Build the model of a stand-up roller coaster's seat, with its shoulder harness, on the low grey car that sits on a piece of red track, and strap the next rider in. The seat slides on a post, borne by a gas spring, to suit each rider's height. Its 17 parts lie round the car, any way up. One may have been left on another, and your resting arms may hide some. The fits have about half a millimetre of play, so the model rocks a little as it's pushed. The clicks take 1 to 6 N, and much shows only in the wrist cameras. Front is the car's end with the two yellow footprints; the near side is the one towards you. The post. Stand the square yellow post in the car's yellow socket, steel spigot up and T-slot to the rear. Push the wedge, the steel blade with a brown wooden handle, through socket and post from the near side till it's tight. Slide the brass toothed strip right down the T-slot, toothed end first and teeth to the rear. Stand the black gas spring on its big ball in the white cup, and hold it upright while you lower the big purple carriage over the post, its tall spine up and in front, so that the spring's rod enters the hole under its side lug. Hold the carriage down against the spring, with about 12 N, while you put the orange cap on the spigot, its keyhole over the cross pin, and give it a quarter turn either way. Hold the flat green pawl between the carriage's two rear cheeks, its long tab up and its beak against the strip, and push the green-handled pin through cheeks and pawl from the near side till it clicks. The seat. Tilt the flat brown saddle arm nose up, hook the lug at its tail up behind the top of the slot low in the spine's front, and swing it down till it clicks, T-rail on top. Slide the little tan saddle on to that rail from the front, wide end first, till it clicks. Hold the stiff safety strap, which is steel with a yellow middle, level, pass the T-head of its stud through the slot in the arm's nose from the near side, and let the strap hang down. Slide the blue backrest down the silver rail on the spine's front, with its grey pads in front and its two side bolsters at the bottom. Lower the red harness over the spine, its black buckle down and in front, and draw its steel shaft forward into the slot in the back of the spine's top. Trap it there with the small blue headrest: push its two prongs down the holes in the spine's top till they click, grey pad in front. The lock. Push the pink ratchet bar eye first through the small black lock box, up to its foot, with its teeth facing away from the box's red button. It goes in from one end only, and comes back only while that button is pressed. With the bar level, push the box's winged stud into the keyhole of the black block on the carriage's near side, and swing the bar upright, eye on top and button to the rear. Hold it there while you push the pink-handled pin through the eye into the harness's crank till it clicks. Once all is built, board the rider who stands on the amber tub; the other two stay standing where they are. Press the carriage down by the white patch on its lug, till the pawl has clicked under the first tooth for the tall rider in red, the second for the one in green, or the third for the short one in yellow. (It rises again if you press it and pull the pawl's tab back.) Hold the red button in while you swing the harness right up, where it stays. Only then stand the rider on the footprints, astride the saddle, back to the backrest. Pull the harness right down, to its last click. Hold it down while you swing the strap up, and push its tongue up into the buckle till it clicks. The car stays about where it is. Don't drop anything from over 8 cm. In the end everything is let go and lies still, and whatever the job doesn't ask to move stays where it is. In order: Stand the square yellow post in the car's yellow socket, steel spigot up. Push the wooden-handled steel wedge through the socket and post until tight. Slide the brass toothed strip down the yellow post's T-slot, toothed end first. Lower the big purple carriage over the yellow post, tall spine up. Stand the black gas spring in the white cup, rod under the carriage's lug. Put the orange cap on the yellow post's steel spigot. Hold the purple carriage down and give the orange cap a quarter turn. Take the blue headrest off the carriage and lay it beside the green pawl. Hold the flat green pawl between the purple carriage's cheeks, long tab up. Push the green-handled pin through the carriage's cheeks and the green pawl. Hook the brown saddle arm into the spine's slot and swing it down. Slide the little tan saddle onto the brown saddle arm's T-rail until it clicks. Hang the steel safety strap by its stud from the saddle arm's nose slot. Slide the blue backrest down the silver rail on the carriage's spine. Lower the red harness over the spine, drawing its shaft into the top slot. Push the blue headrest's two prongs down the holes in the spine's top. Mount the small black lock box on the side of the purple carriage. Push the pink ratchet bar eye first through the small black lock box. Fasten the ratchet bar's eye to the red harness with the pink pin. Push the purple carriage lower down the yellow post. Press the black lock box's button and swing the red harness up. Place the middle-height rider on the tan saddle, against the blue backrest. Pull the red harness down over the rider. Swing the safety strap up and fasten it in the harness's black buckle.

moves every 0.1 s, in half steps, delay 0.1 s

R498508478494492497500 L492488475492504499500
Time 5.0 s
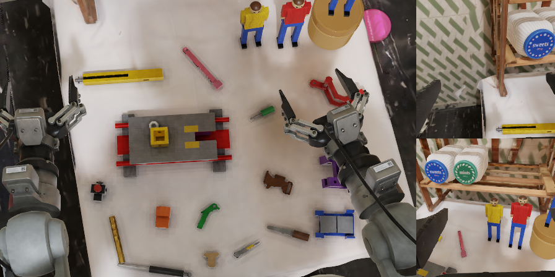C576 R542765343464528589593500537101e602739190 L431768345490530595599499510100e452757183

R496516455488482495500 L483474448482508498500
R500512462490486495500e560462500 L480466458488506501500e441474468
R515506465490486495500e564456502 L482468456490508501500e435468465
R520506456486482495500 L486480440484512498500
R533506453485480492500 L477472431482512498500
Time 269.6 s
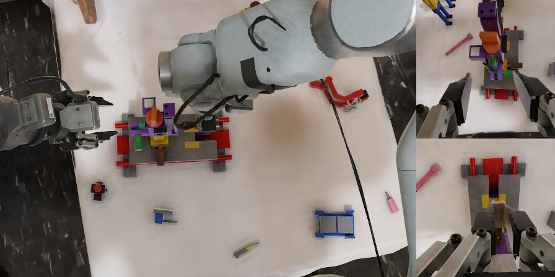C576 R502801332500600500506500400014e553653323 L464774325553579532521524405049e381694225

L544522446527486487524
L542528444525486486517
L546530444525486486526
L542532446525484486519
L543534448525486486523
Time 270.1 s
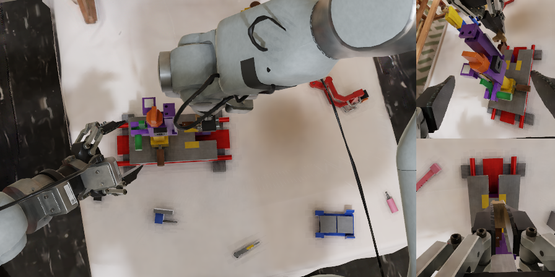C576 R502801332500600500506500400014e553653323 L473778316554559560538546420085e381695209

L543538448523486486515
L543540452523484486510
L545540454525484486500
L540546460525484486500
L538550462525484486500
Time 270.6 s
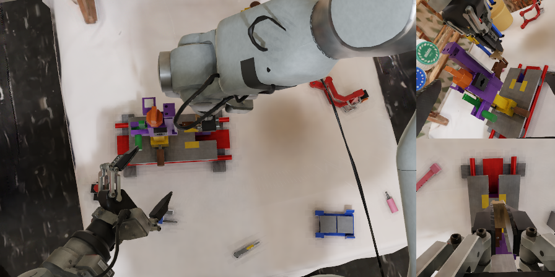C576 R502801332500600500506500400014e553653323 L483784308549533581555560442100e384706207

L539552470525484486500
L537552473523486488500
L524540482513492493500
L517534494510492497500
L516524506515490495500
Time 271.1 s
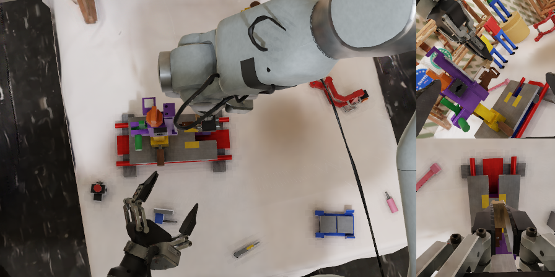C576 R502801332500600500506500400014e553653323 L489791304541512590566564461100e394725209

L522528502515492493500
L514526501510494497500
L508520503506496499500
L506512505506496499500
L505510509506496499500
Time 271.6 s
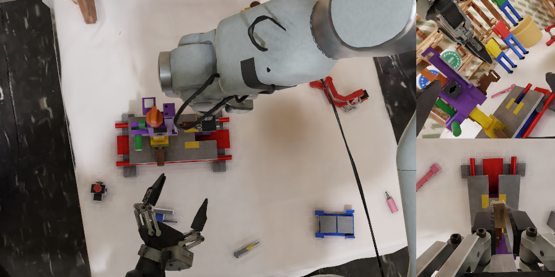C576 R502801332500600500506500400014e553653323 L493795305537502593571564471100e401735211

L507512509508496497500
L507510511508496497500
L507514509506496499500
L504508504
L502506500
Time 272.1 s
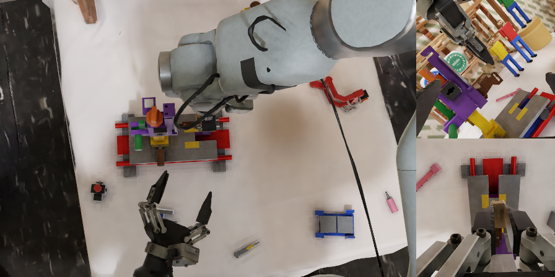C576 R502801332500600500506500400014e553653323 L495797307534496594573564477100e406739212

hold
hold
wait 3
R500504500502498502490
R500508500504498504490
R502510498502500504490
